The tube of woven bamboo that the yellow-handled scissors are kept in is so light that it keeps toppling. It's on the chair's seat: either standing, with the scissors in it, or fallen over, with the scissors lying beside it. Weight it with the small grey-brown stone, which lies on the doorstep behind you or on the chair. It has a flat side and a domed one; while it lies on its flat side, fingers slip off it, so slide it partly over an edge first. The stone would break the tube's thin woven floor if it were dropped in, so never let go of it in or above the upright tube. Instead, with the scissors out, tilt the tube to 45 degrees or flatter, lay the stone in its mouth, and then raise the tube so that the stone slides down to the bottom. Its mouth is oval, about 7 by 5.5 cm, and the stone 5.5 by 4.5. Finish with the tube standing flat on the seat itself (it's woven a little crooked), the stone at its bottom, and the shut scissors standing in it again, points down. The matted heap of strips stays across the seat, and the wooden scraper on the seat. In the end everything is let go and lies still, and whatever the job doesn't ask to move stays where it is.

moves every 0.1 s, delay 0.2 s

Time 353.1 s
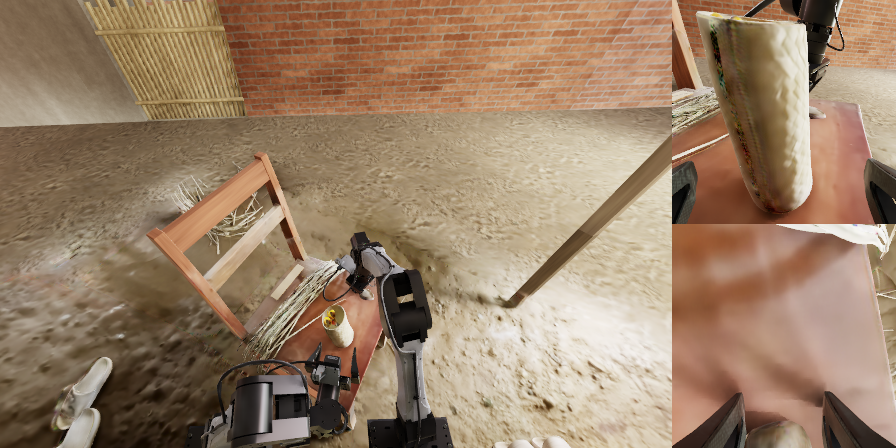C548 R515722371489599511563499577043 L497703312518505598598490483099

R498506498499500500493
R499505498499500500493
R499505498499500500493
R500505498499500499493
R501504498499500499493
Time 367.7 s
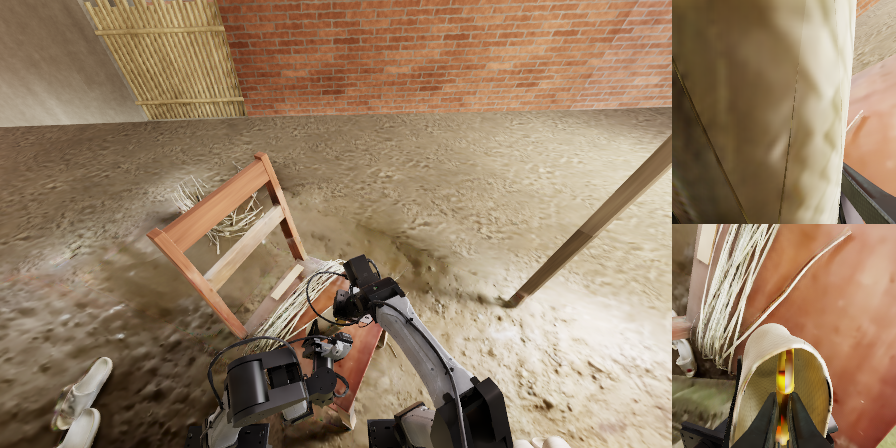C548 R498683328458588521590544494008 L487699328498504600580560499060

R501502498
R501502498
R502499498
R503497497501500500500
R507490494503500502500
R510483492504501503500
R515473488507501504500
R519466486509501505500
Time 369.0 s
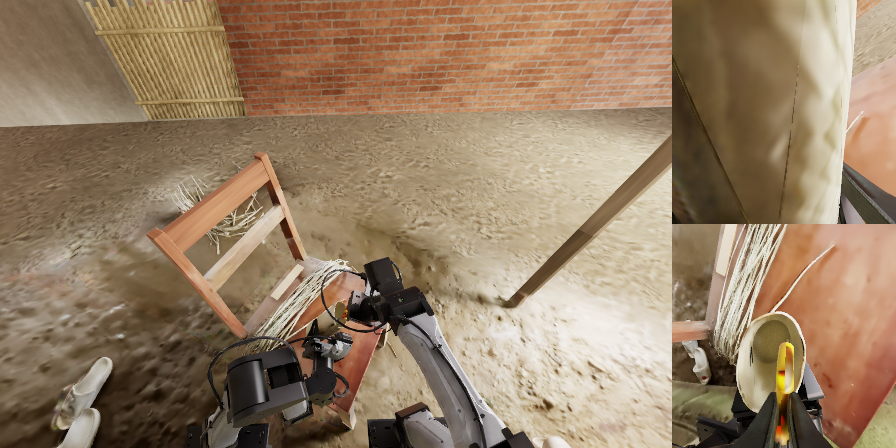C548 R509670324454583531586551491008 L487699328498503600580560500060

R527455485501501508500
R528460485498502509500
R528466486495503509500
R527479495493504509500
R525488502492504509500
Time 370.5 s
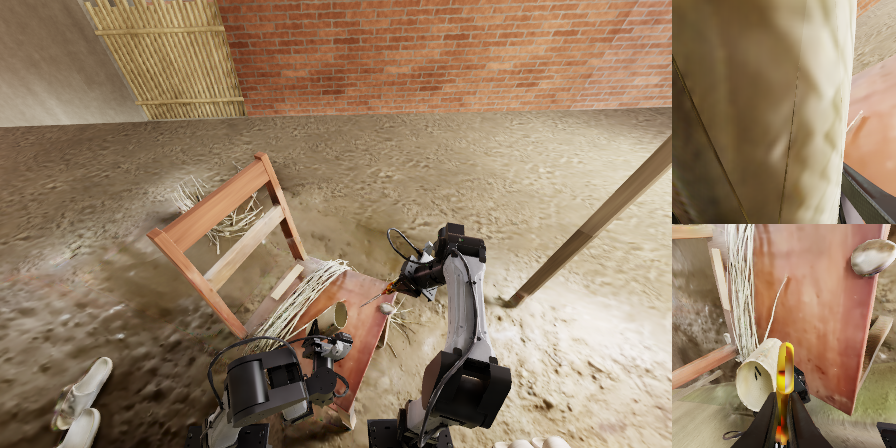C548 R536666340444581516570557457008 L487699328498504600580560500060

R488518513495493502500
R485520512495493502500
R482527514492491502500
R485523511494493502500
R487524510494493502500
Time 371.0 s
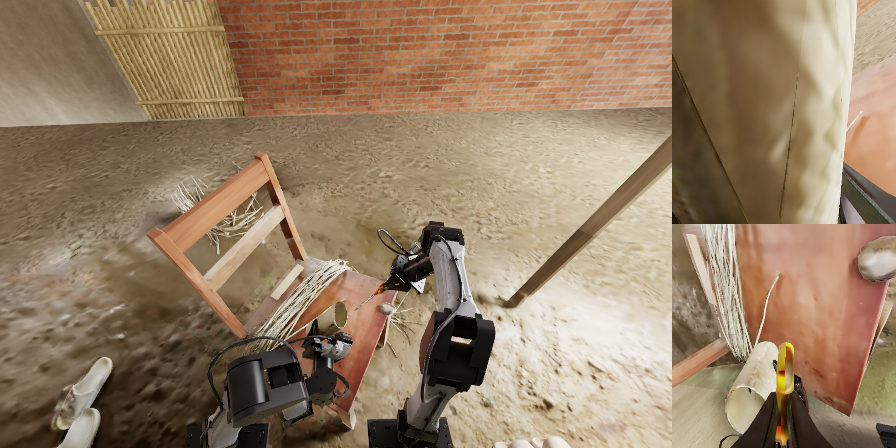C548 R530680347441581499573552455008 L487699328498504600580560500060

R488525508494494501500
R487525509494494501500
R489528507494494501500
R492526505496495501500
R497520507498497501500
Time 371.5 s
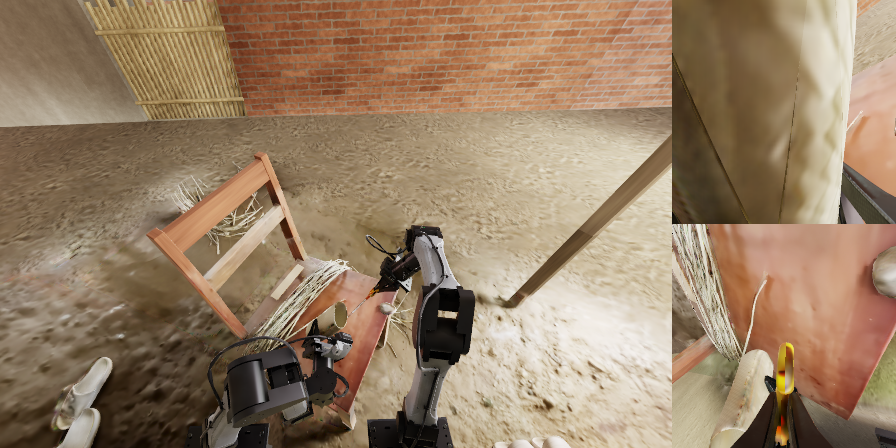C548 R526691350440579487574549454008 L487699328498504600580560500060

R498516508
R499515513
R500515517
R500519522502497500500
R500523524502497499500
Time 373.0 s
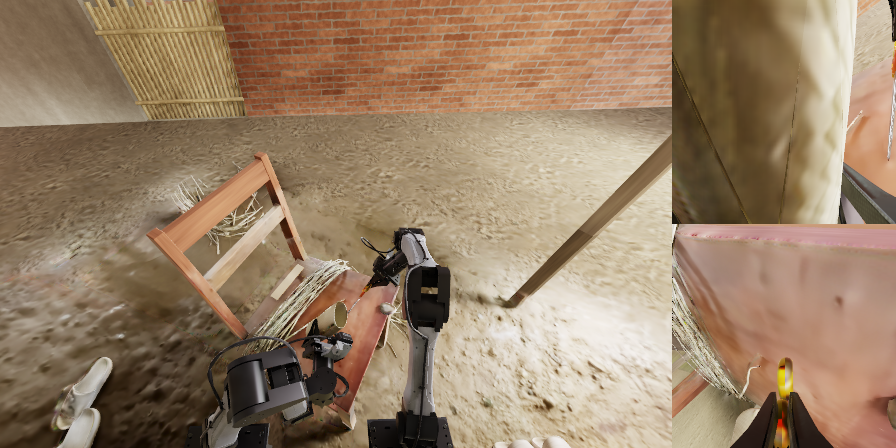C548 R524712367438577485573550454008 L487699328498504600580560500060

R499514505501497498535
R499513505501498498535
R499509503500498498520
R498505501
R498502500
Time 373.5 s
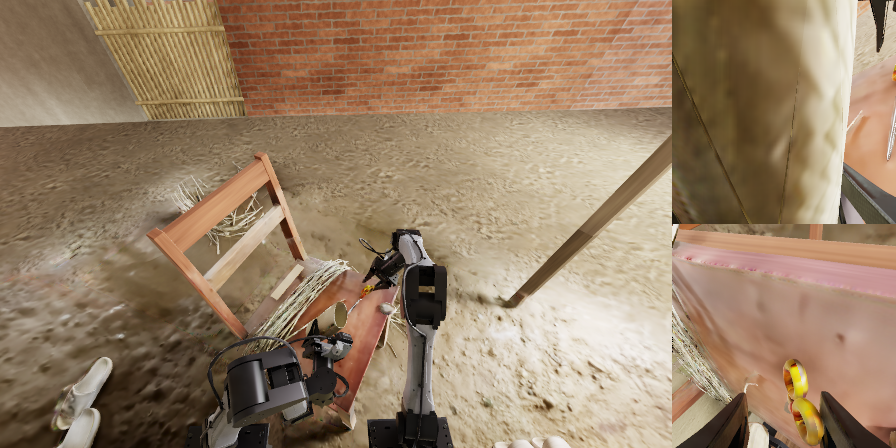C548 R523716369439578486574549455042 L487699328498504600580560500060

hold
hold
hold
R499500498
R500501497
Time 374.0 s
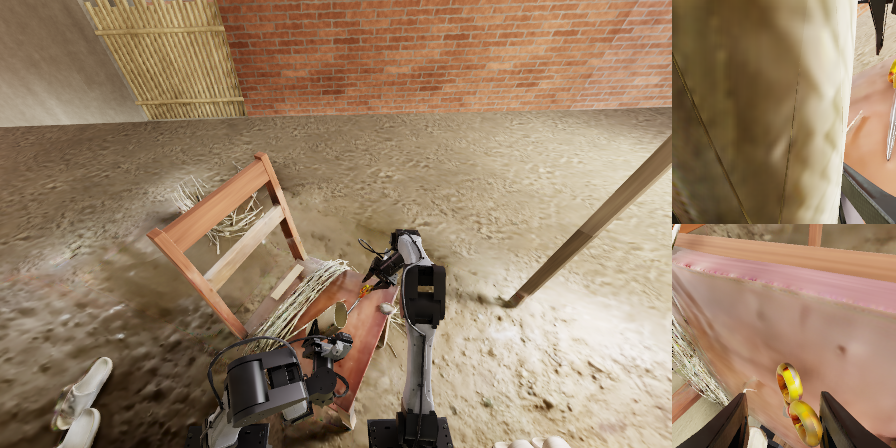C548 R523716370440579486575549456042 L487699328498504600580560500060

R500500497
R500500497
R500499498
hold
hold
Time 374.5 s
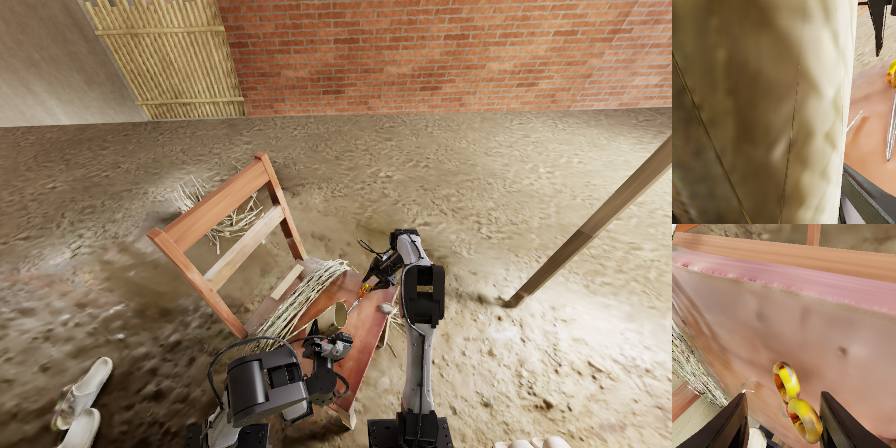C548 R523716369440579485575548455042 L487699328498504600580560500060

hold
hold
R502500500
R503500500
R507498500
R511496500
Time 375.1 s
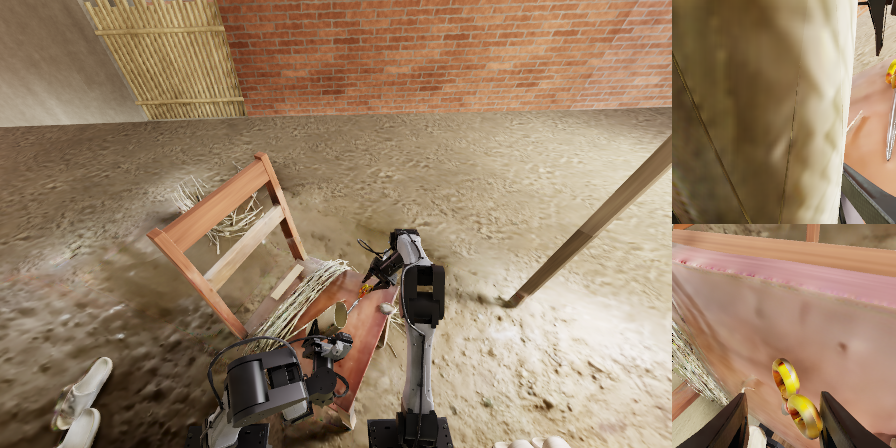C548 R523716369440579484576548456042 L487699328498504600580560500060

R517489499503501503500
R523483497506503505500
R529473493510505510500
R530462489515507514500
R528454490522508517500
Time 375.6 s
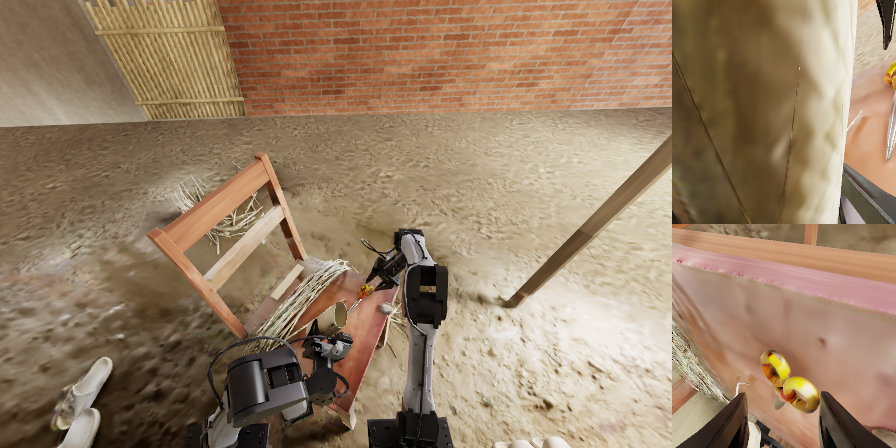C548 R528716367438577484574550455042 L487699328498504600580560500060

R526454490527508519500
R524466487529508520505
R523478484529507520505
R522488482529507520500
R520491485529507518500
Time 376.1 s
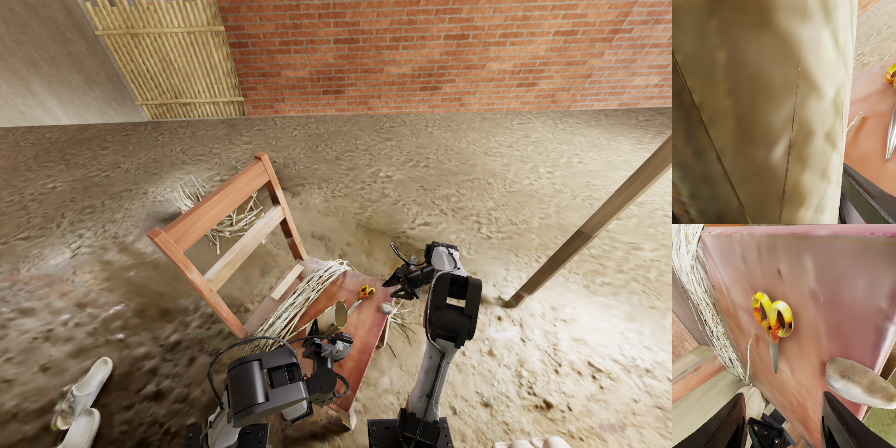C548 R542707356421561509553574458046 L487699328498504600580560500060

R515489491526505513500
R512487494525504510500
R510486495523504509500
R509489493520504508500
R509490493517504508500
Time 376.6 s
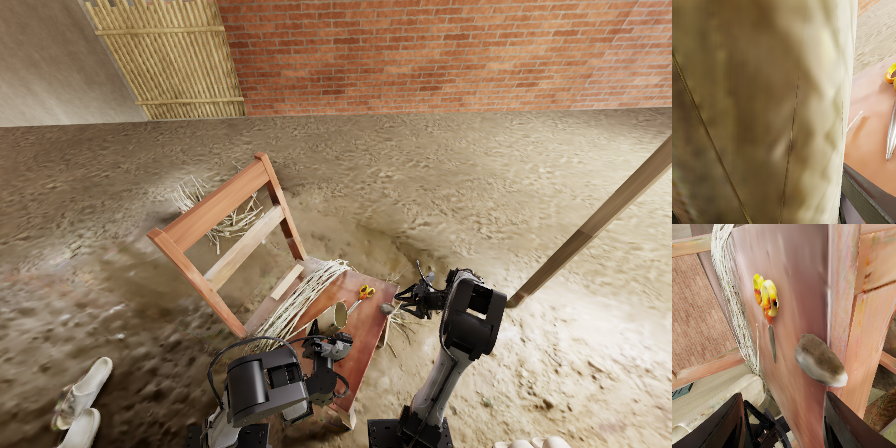C548 R547709350414545524538588471046 L487699328498504600580560500060

R508492494514504507500
R505494493510504507500
R503497491507504508500
R503498491505504508500
R504498491505504508500
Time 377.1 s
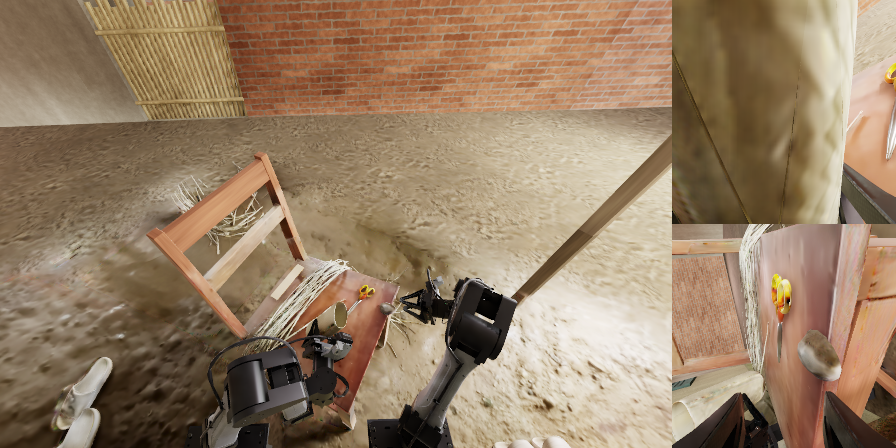C548 R550708347413537532533593484046 L487699328498504600580560500060

R502497493504504507500
R501496494503503506500
R499495496502503505500
R499495497501503505500
R500495498500503505500
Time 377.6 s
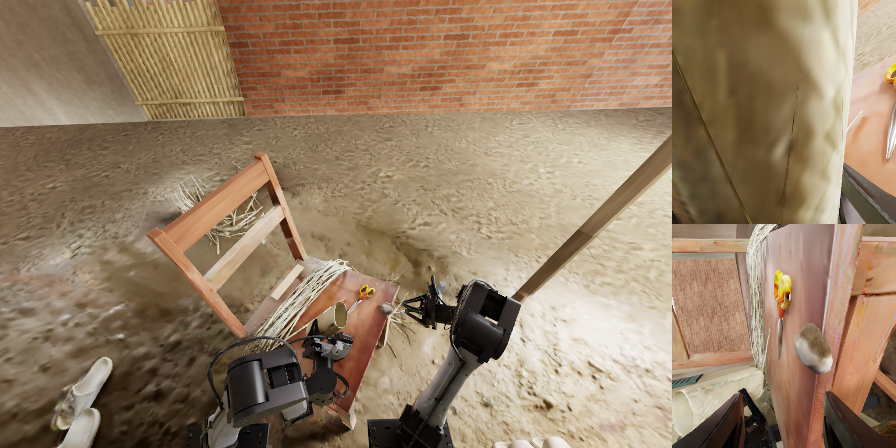C548 R552709345412532534530595488046 L487699328498504600580560500060

R500495498500503505500
R500496498500503504500
R500497498500502502500
hold
hold
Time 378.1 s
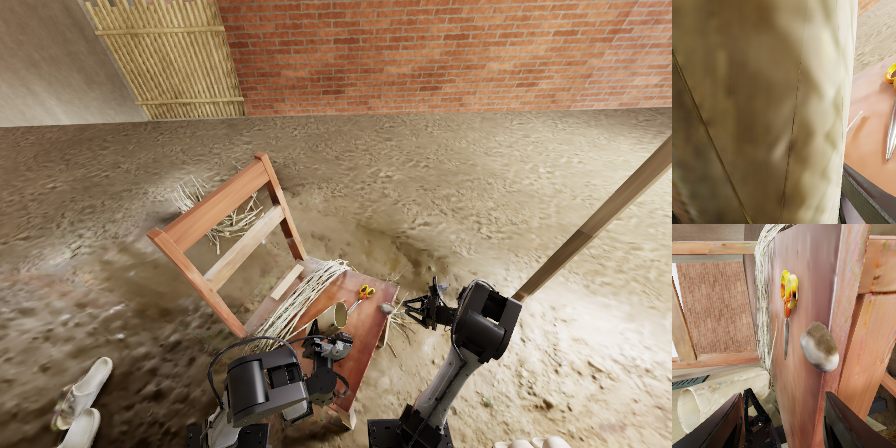C548 R551708345411529536526596487046 L487699328498504600580560500060

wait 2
R500502500
R499505501500499500500
R498512501500498500500
R497519501500497500500
R493524503500496499500
R491524505501496499500
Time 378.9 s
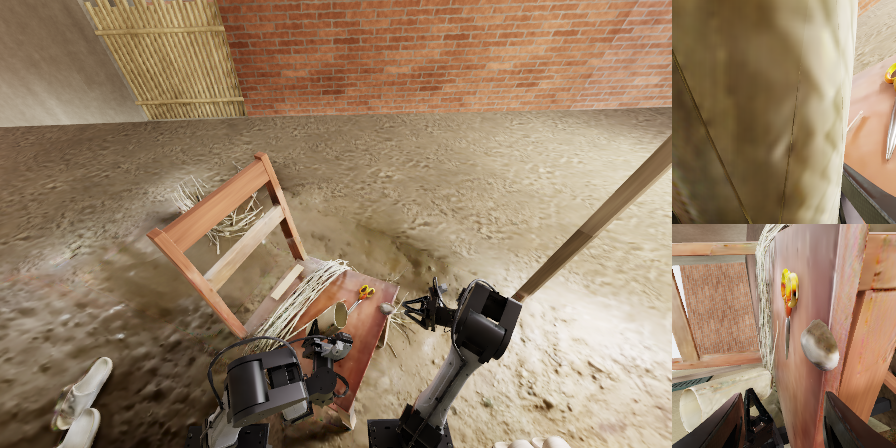C548 R551711344411528536524596486047 L487699328498504600580560500060

R487518509502496497500
R484515509502497498500
R486511508
R488509507
R491507508
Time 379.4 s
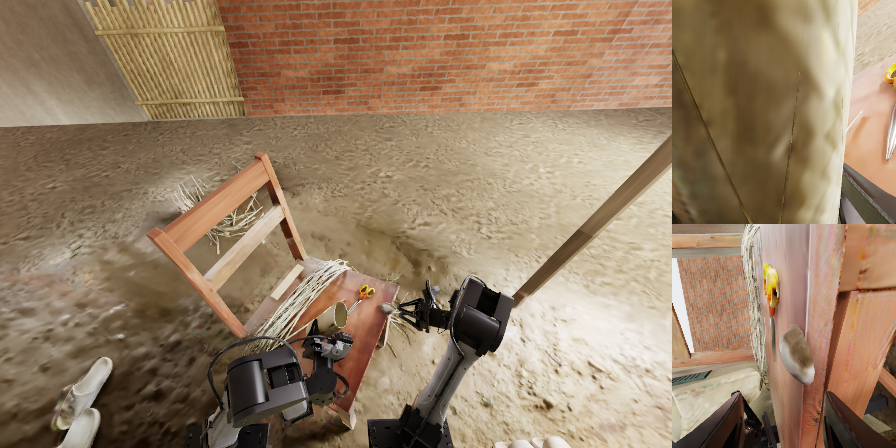C548 R547716345410528533525596487047 L487699328498504600580560500060

R491506508
R491504508
R491503508502500498500
R491502509503500498500
R494499509504500498500
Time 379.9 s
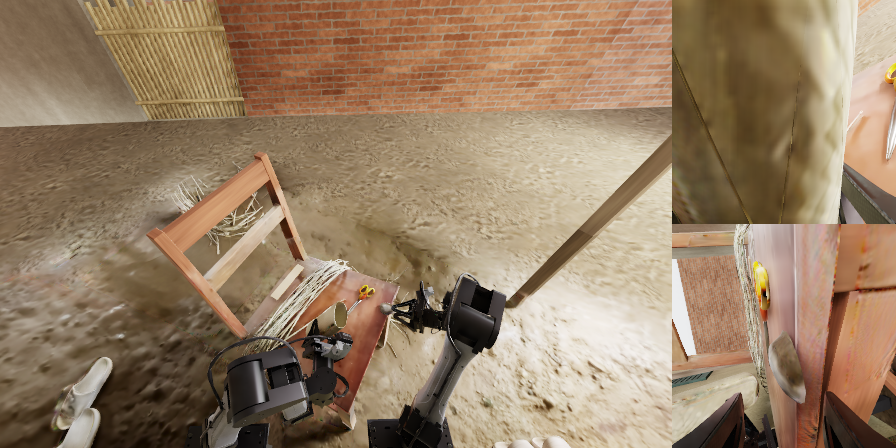C548 R543719346410528532524596484047 L487699328498504600580560500060

R497497509504500497495
R499495508505500497495
R499494507504499497493
R499494506504499498493
R498494506504499498493
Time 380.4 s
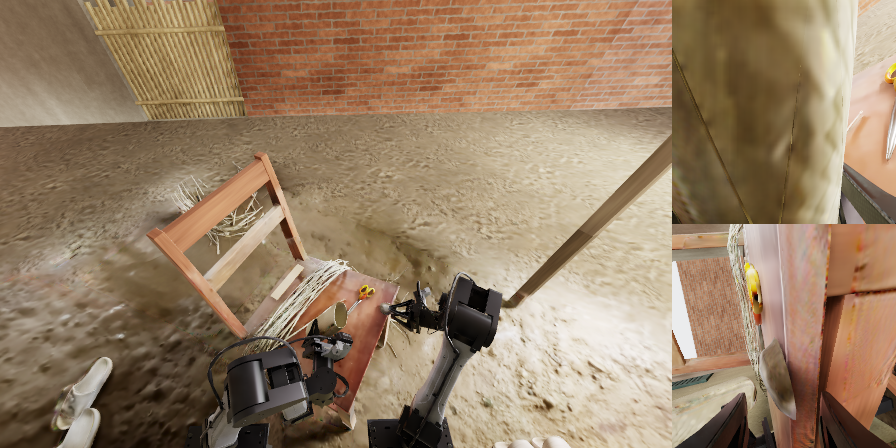C548 R542720347410528533524596484041 L487699328498504600580560500060

R499495506504499498493
R500496505503500498493
R501498503502500499493
R501500501501500500493
R500501500500500500493
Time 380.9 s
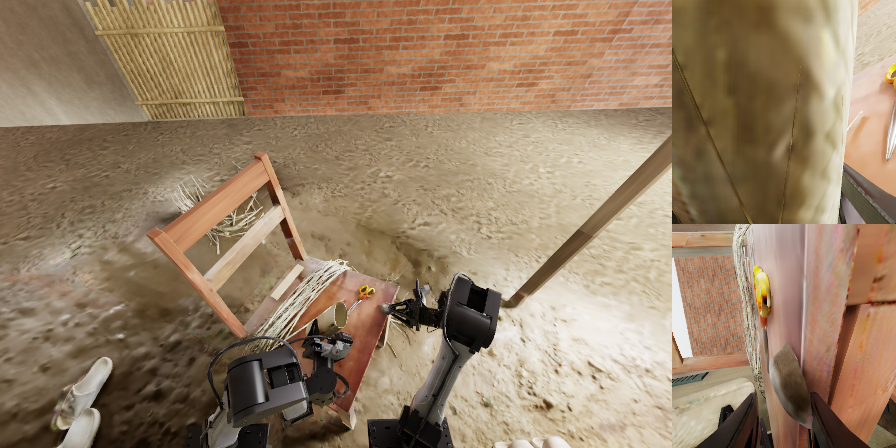C548 R542718348410529533526596488027 L487699328498504600580560500060

R500501500500500500493
R500501500500500500493
R500501500500500500493
R500501500500500500493
R500501500500500500494
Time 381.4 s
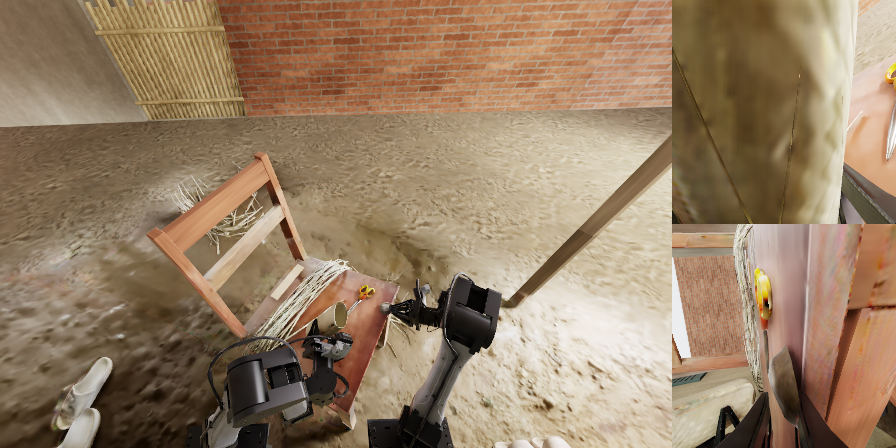C548 R542718348410529533526596488013 L487699328498504600580560500060

R500501500500500500495
R500501499499500500495
R500503499499499499495
R500503498499499499495
R500503498499499499506
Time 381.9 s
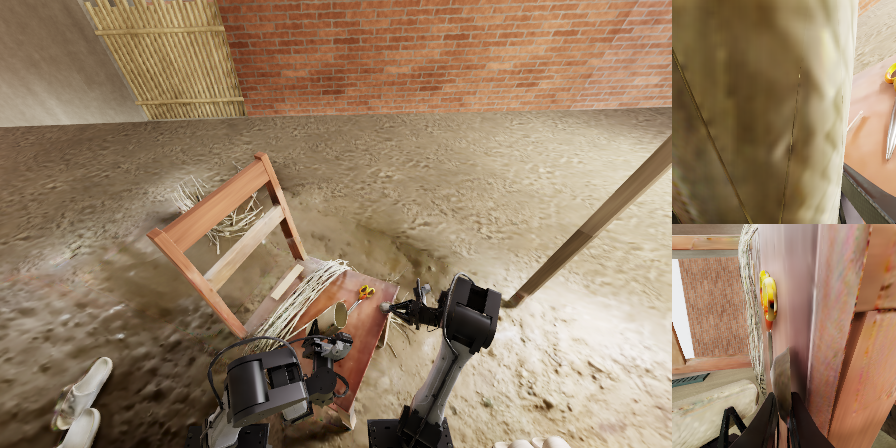C548 R542718349410527534525596489009 L487699328498504600580560500060

R500499499 L499500500500500502500
R499495499 L498500500500499505500
R495485498498499498500 L497501500499498511500
R491475496498499498500 L495501500499497517500
R485464490498499497500 L493502500498496521500
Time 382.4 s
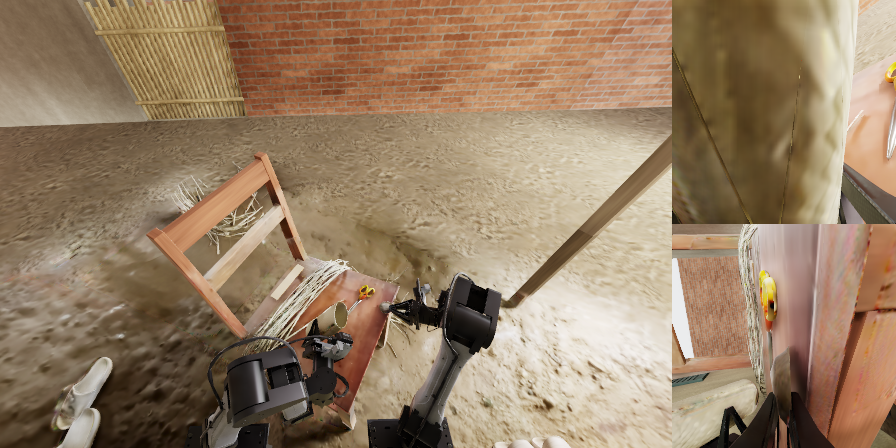C548 R541717349410528533526596488009 L487699328498504600578562499060

R481458485497499497500 L491501501498495523500
R482463484496499497500 L492501501498495521500
R482466482494499497500 L492500501499494518500
R480469479492499497500 L492499501499494516500
R477468474491499496500 L492498501500494515500
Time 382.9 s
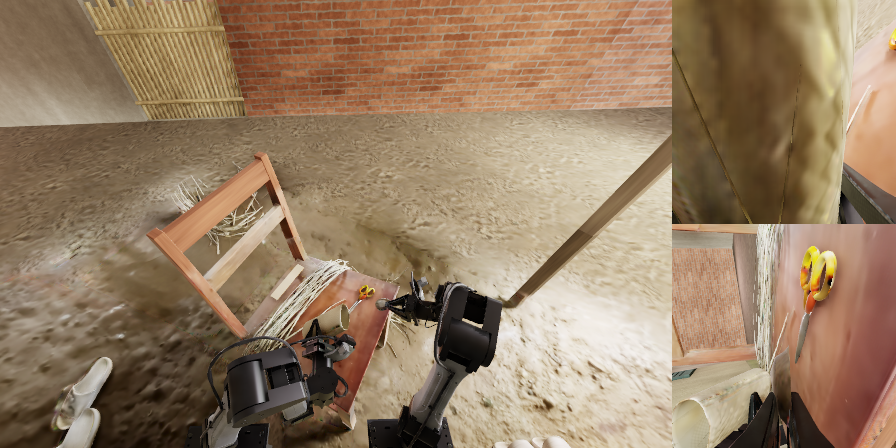C548 R536703345412535531534593491009 L486701328495505600561579499060

R482474479492500498500 L494499501500495512500
R483474479492500498500 L495498501500496509500
R483476479491501498500 L496499501500496507500
R481475477492500497500 L496499502500496505500
R482475479493500497500 L496500502500497504500
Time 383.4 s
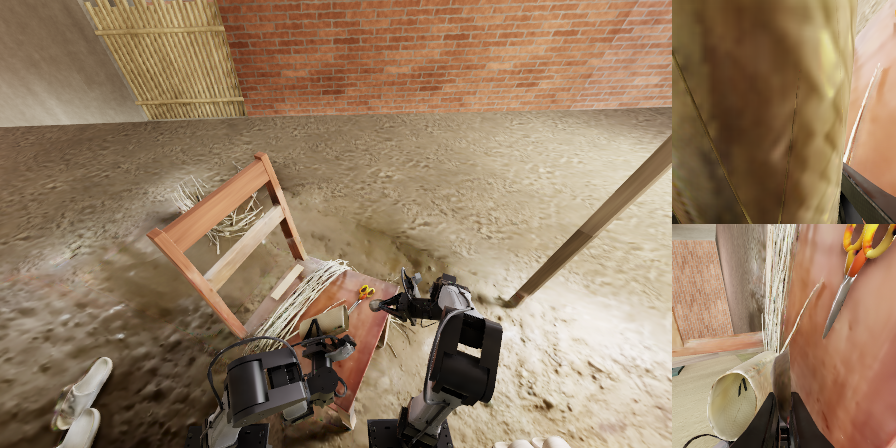C548 R529692338414543526541590486009 L485700328492504600549587500060

R486480483493500498500 L497500501500497503500
R489486486493501499500 L497500501500497502500
R491489489494501500500 L497500501500497501500
R493488491496501500500 L497500501500497501500
R494488492 L497500501
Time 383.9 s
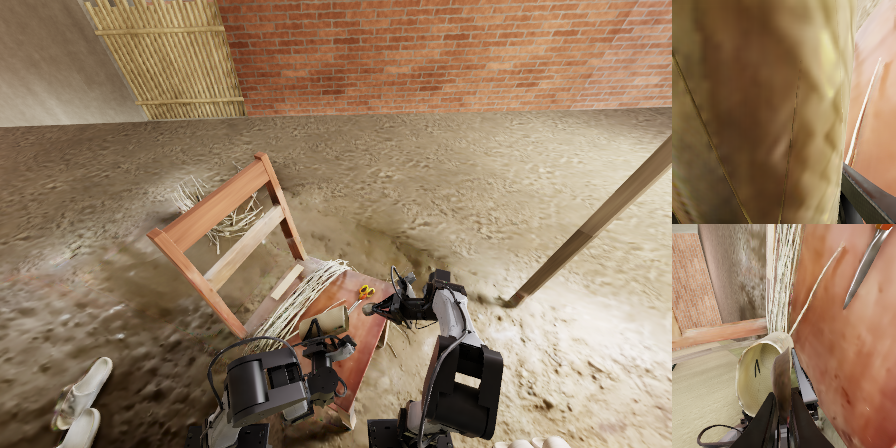C548 R523685332416549522546587482009 L484700328491504600546589501060

R494489494498500500500 L498501501
R495489495 L498501501
R495489496499500500500
R495487497
R496488499
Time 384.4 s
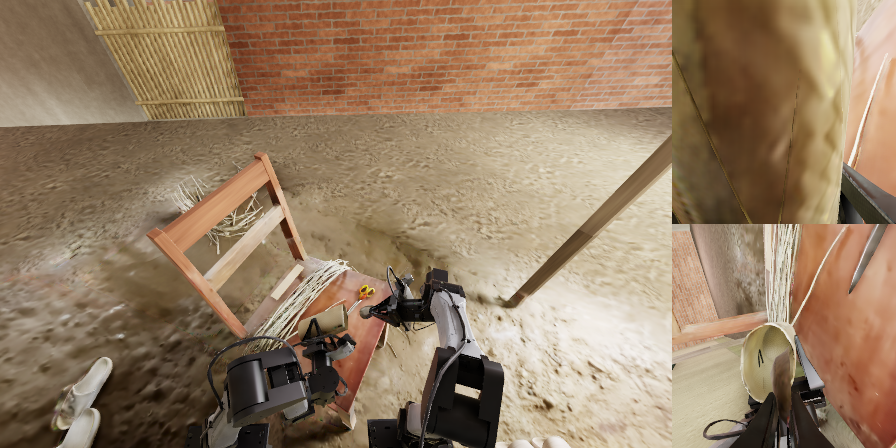C548 R521683329416551520547586479009 L484700328488504599546589502060

R497489500
R499492501
R499492502
R499492502
R499492502
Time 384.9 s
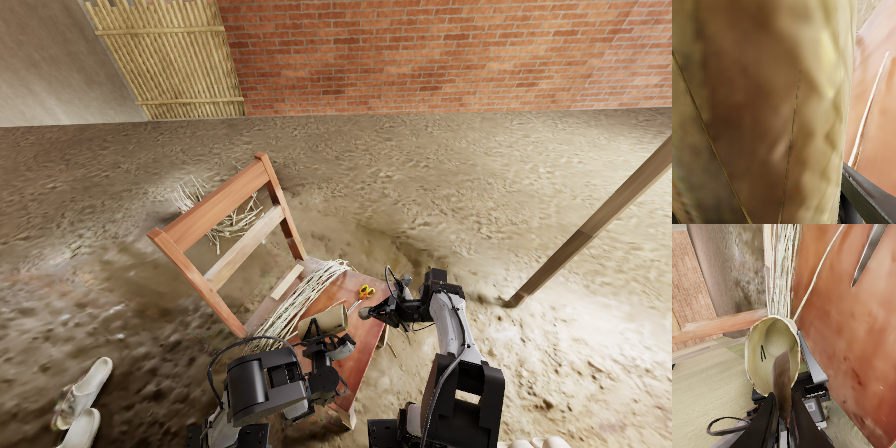C548 R520682329417552519548585478009 L484700328488504599546589502060

R499493502
R499495502
R499497501
R499498500
hold
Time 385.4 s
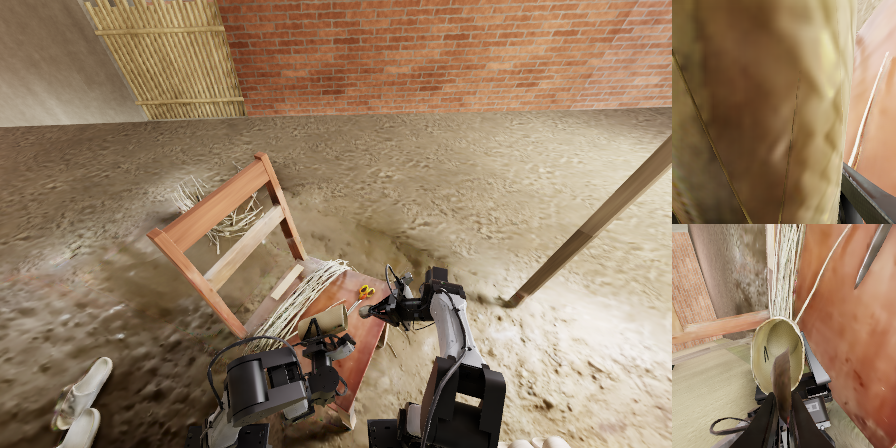C548 R521680329417552521548585479009 L484700328488504599546589502060

hold
hold
hold
hold
hold
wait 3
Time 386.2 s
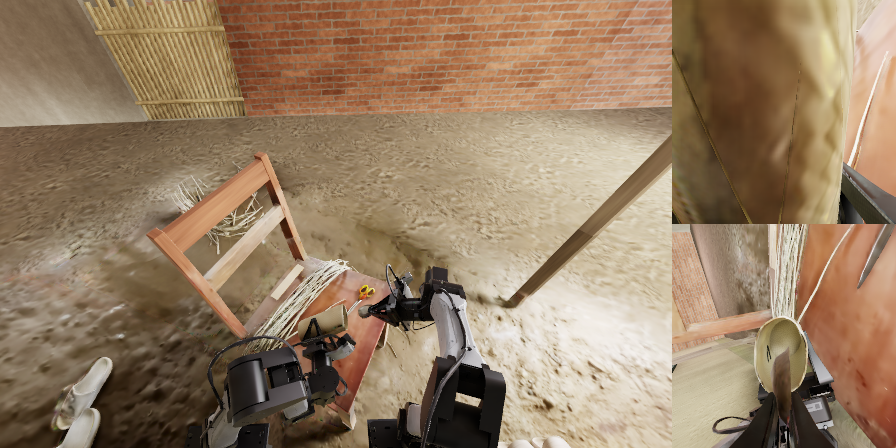C548 R520680329416551521547586479009 L483700328488504599546589502060

R497501500500499499500
R495503500499497499500
R489506500497494500500
R485508500496493500500
R481514500494491500500
R478518499492490500500
R478519500492489500500
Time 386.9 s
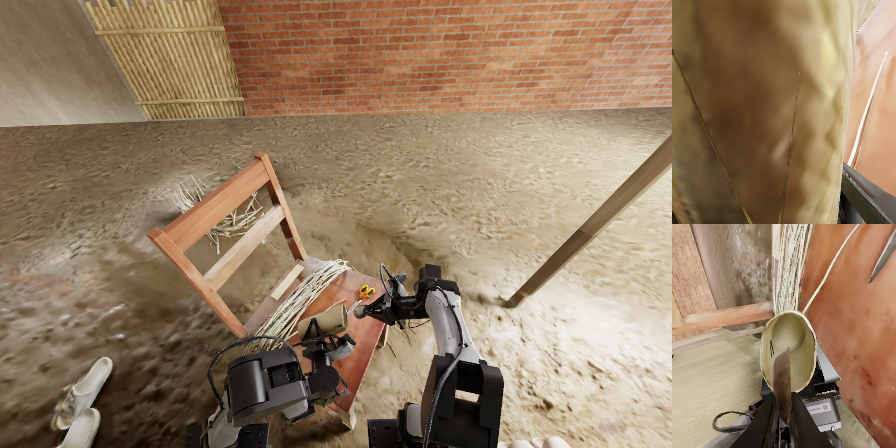C548 R514681328414551511548586482009 L483700328488504599546589502060

R478519501492490500500
R479519501492490499500
R479519501492490499500
R479520501492490499500
R481520500493491499500
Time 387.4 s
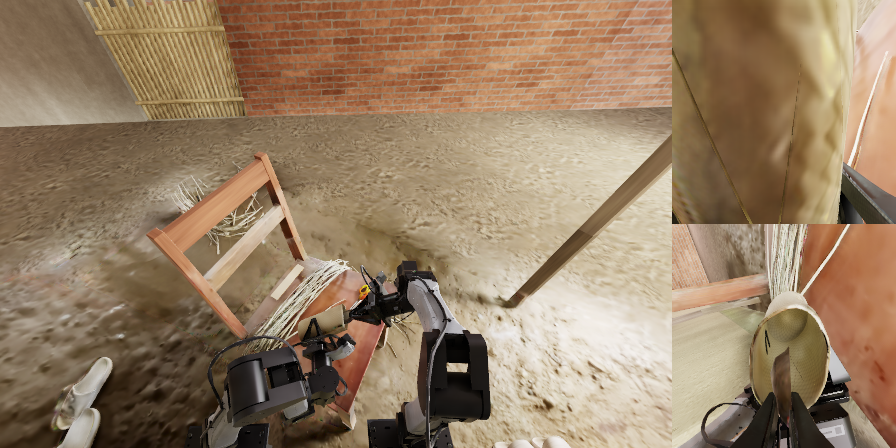C548 R504686328414550493551584482009 L483700328488504599546589502060

R487517499494494499500
R490515499495495499500
R491514500496496499500
R491515500495496499500
R492515499495496499500
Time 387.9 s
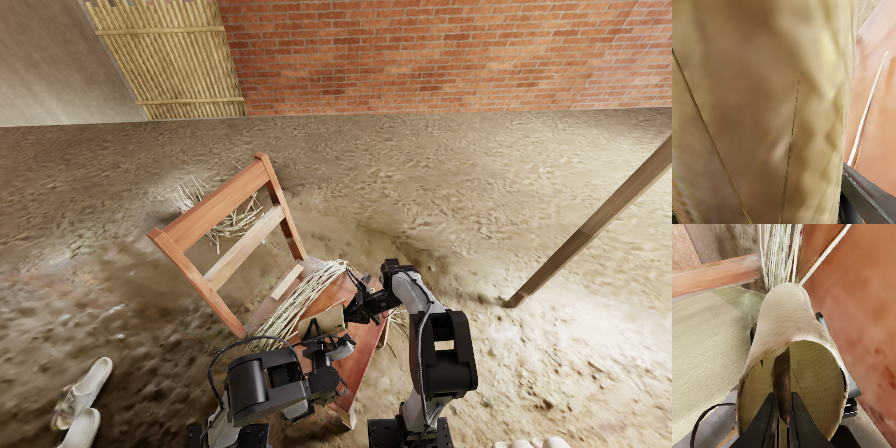C548 R499690328415550483552583482009 L484700328488504599546589502060

R494513500496497499500
R494512500496497499500
R494512499496497499500
R493513499496496499500
R494512498496497499514
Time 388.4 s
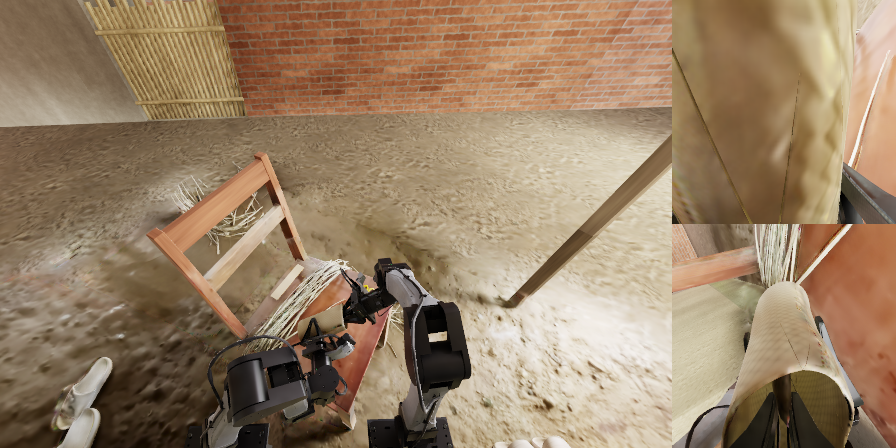C548 R496691328416550480553583482009 L483700328487504599546589502060

R496511498497498499512 L502500499
R497509498497498499507 L503500499
R498508498498498499500 L503501500
R498508498498498499500 L503501500
R498508498497499499500 L503501500
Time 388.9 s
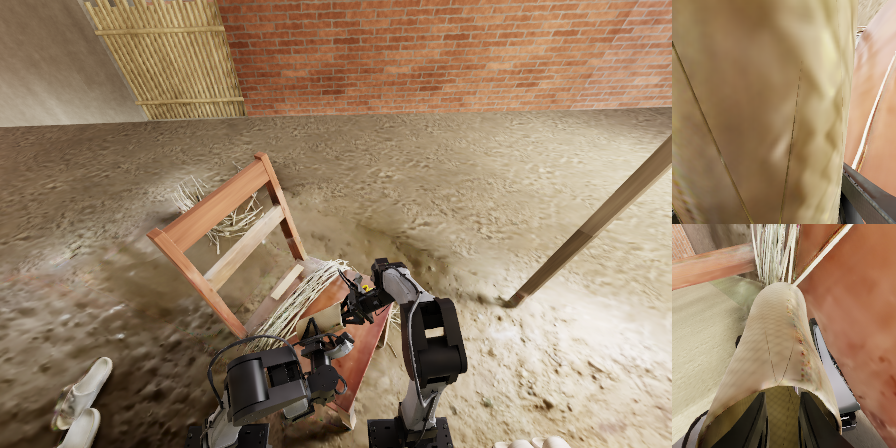C548 R495693328416550478554583482020 L482700329486503599547588504061

R498507498 L503501500
R498506498 L504500500
R498504498 L505499500
R499503498 L505498500
R499502498 L505498500
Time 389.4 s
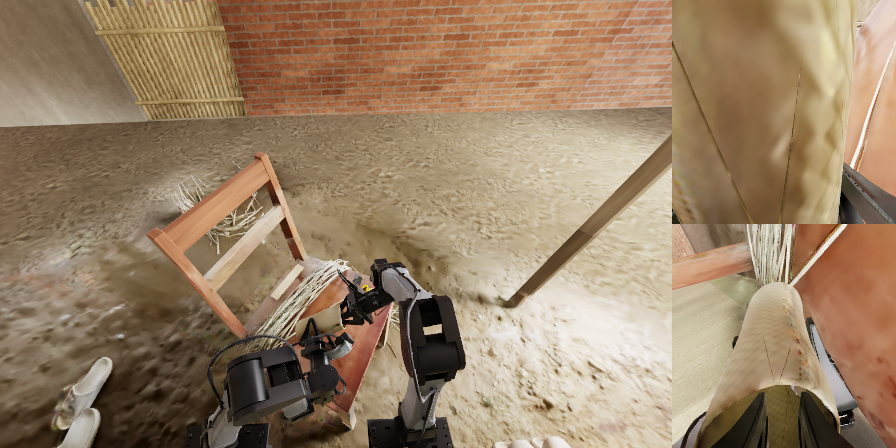C548 R495694328416549477554582481020 L482701329486504599545589503061

R499502498 L505498500
R499502498 L505498500
R499502498 L505498500
R499502498 L505498500
R500502498 L505498500
R500502498 L505498500
R500502498 L505498500
R500502498 L505498500
R502500498500500500500 L505498500
R505499499501501500500 L505498500
R511495499502504500500 L505498500
R517491499503506500500 L505498500
R526485500506510500500 L504498500
R532478502509513500500
R538473504511516499500 L495499500501498498500
R541472506512518499500 L488502500500494500500
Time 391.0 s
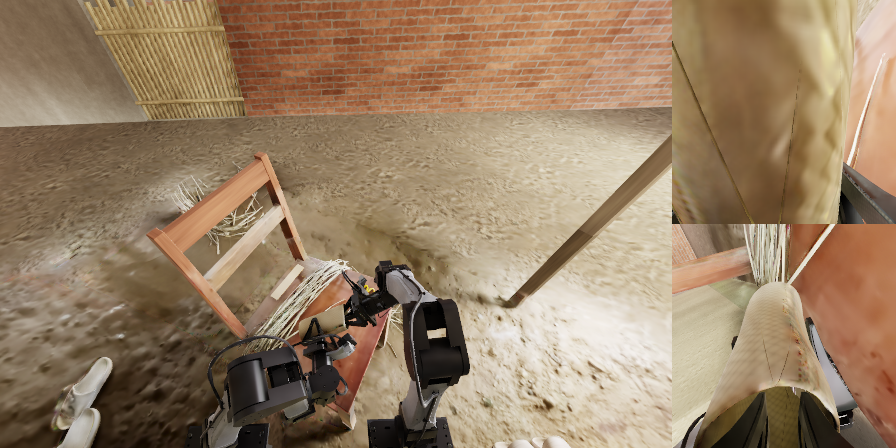C548 R499693327415550482553582478020 L486700329492504600547588500061

R541478512508517495500 L484503500500492497500
R537486516504515492500 L485503500501492493500
R530499523496511486512 L488501499501493488500
R527506529491508480512 L489501499502493485500
R525514535487507476514 L489501499502493485500
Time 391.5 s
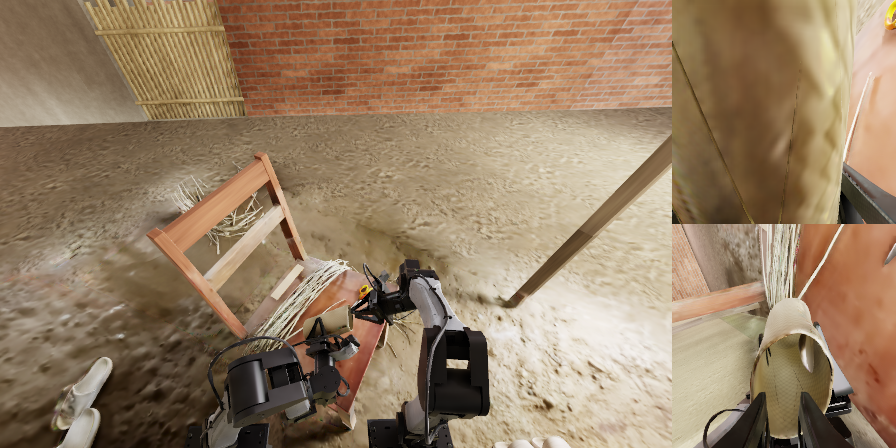C548 R510685331416554501552582477025 L487700329495504600550587499061

R525522534484508474508 L490500499502494486500
R524525530483508472511 L491499499502494487500
R526524529484508471508 L491499499501494487500
R528524529485509470512 L492499499501494488500
R529525529486510469508 L492499499502494488500
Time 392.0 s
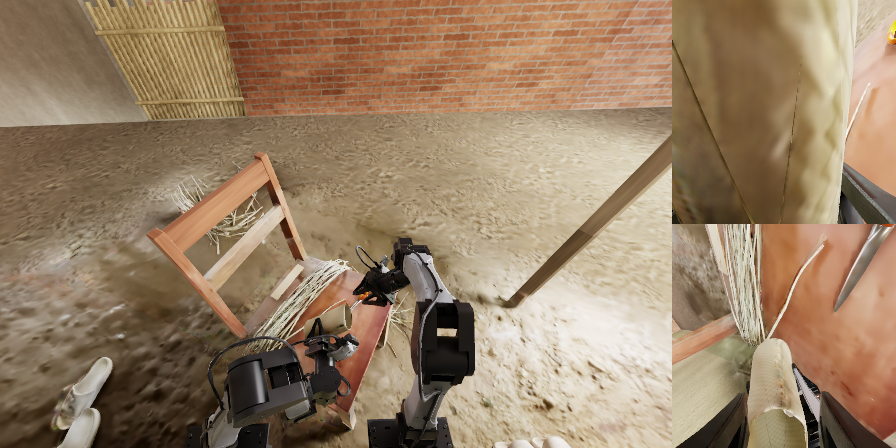C548 R514692348434575494571559462048 L488701328495505600561580499061

R530526527487511469511 L493497499502494488500
R530526527488511468508 L493496500502494487500
R531526526490512468512 L493496500502494487500
R532525527492512467508 L493495500502494487500
R533524524493512467512 L494495500503494487500
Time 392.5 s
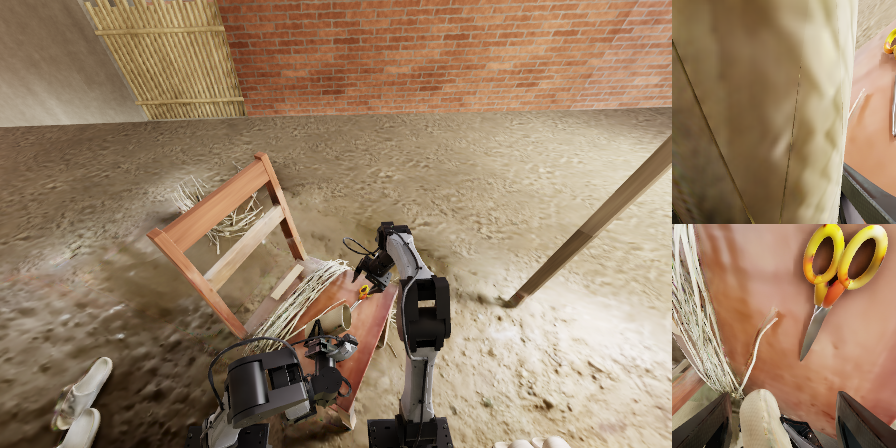C548 R516702362461591487582528450066 L488701328495506600568574499061

R534523524495513467508 L494494500503494487500
R534519518496512470508 L495494500503494485500
R533515514497511474500 L494495500502494484500
R532508508498508480500 L496495499503494480500
R530503504498507485500 L497495499503493477500
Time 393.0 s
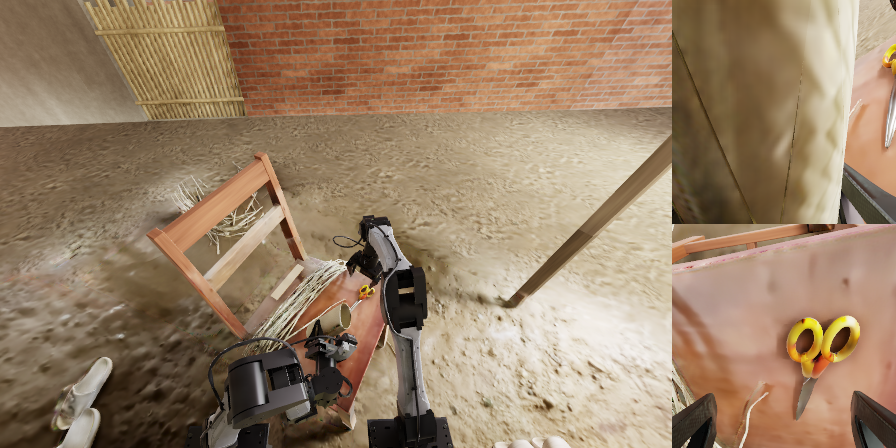C548 R518711371487598485582503442079 L489701328496505600576565500061

R528500500498505488500 L498495499503493473500
R525498500499504491500 L498495499503493470500
R523499500499503492500 L497497499503493469500
R522499500499503493500 L497497499503493468500
R522499500499502493500 L498497499503492468500
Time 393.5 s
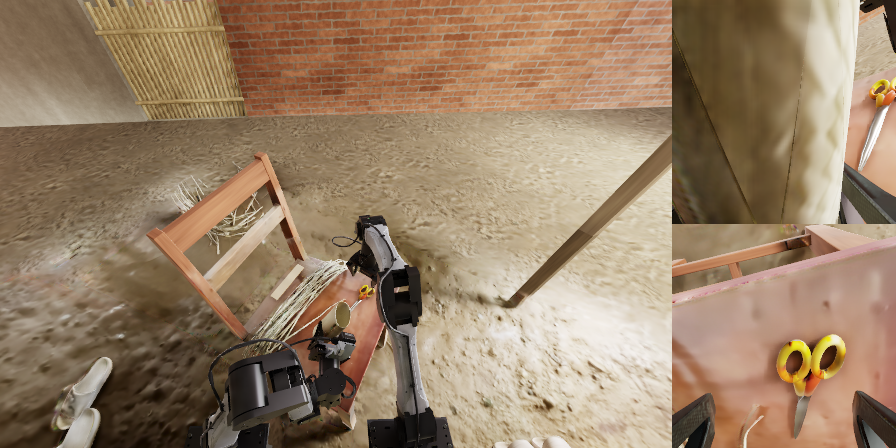C548 R520711371492599485580497440079 L492700327498505600592539500061

R519499501500502494500 L498499498503492468500
R515500501500502496500 L498501498502493468500
R511500501 L498504498502493469500
R506500501 L497507498501493474500
L496510499501493479500
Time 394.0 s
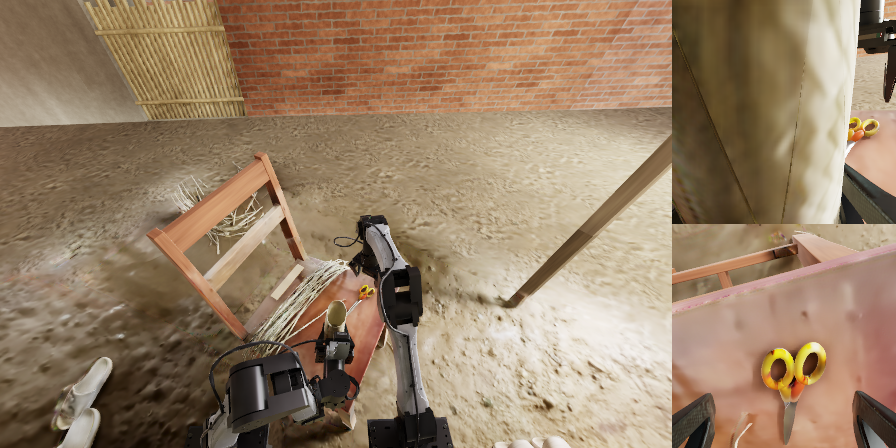C548 R524711371498599484579492439079 L495699326499504600600506501061

L494509499501493484500
R498500500 L492510500501493489500
R498500500 L491508500501493491500
R498500500 L491506500501493493500
R498500500 L491504500501493494500
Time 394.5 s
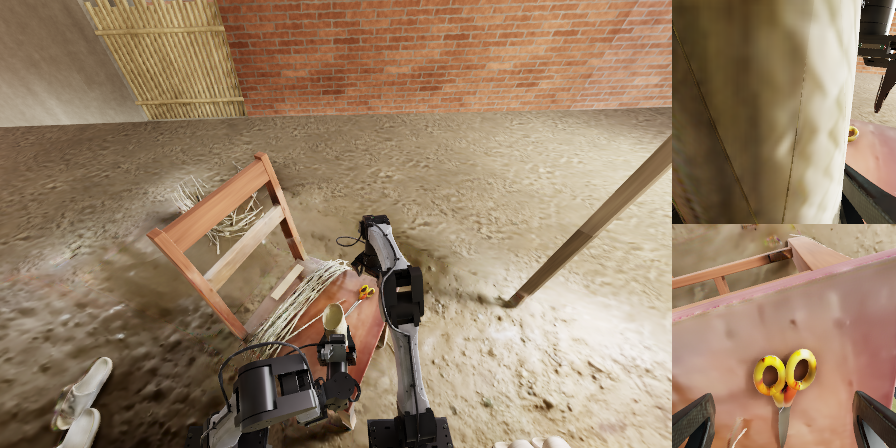C548 R525711371498599484578492439079 L497703326500505600599489501061

L491503500502493495500
L490502501502493496500
L489502501501493497500
L489500501501493498500
L489499501501493498500
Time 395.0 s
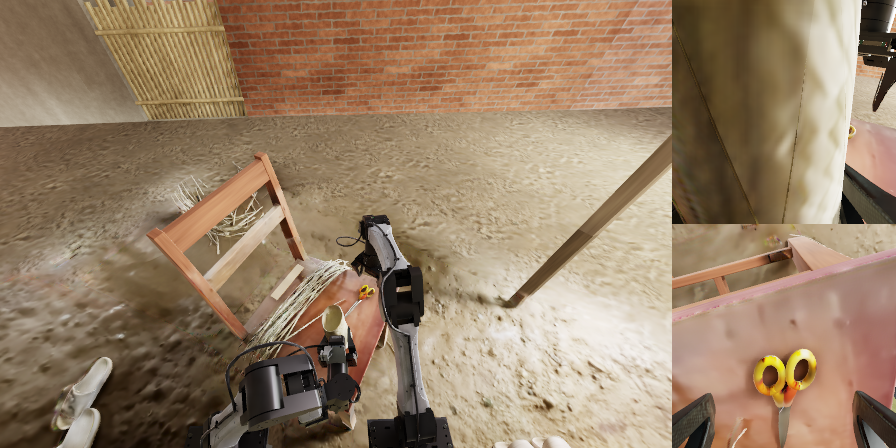C548 R525711371498599484578492439079 L498704326500505600599486501061

L489499501501493498500
L490499501501494498500
L493500501501495499500
L496500500501497499500
L498501500
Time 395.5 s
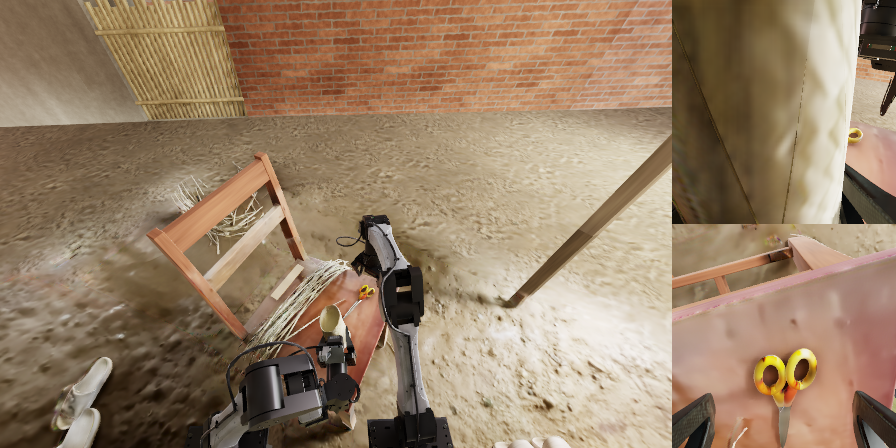C548 R525711371498599484578492439079 L495704326495504600599484506061

hold
hold
hold
hold
hold
